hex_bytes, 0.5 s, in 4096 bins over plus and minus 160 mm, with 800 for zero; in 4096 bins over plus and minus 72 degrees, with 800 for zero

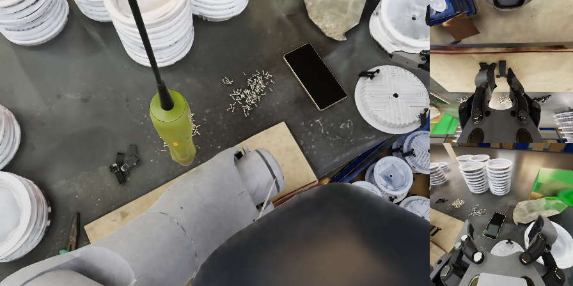R 347 552 375, -75 23 62, 63 -1 77, 121. L 44 758 88, 1 100 0, -88 1 -47, 21. Camera 791, 0 96 28, 100 0 0

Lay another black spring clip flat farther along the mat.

8008008008008008000008067FF7008028067FFD33
